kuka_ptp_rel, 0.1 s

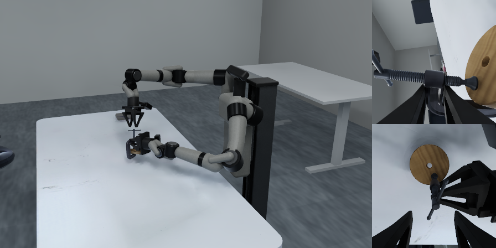R joints -84 27 -51 -65 -92 -88 5, 547 -98 182, 10 27 -96, -48 86 19, 46. L joints -30 38 -43 -115 -51 -6 -11, 564 -64 108, 59 -79 -14, 0 17 -99, 19. Torso joints 527. Base. Camera 849 1642 823, -29 -89 -34, -95 31 0

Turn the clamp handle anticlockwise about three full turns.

R: PTP_REL {A1 0.00, A2 -0.09, A3 0.00, A4 0.04, A5 0.03, A6 -0.17, A7 0.00}
R: GRIP(48.3)
L: PTP_REL {A1 0.03, A2 0.00, A3 -0.01, A4 -0.05, A5 -0.02, A6 0.02, A7 -0.01}
L: GRIP(0.0)
